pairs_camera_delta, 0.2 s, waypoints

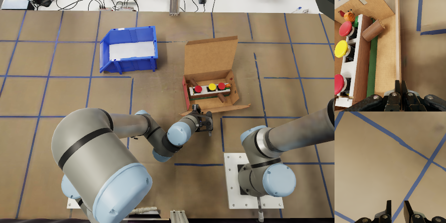R 864 39 868, -2 31 95, -51 -82 26, 20. L 167 12 925, 42 -22 88, 12 97 19, 4. Camera 959, 1 -31 -95

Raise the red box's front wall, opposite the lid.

R: position x=+0 y=+0 z=+0 rotation rx=+0.0 ry=+0.1 rz=+0.1 grip=-1 | L: position x=-3 y=-21 z=-5 rotation rx=-13.5 ry=+2.1 rz=-0.8 grip=-4
